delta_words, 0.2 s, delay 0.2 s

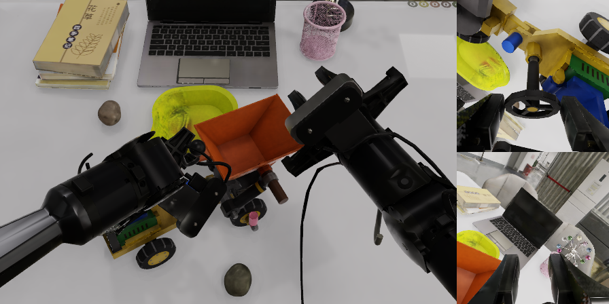R 103 428 383, -38 18 91, 73 -54 41, 26. L -109 582 344, -13 87 47, -59 31 -74, 52. Camera 726, 0 83 56, 100 0 0

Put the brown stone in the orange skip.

R right 0 tipaway 0 open 1 L right 1 up 10 near 6 open 14
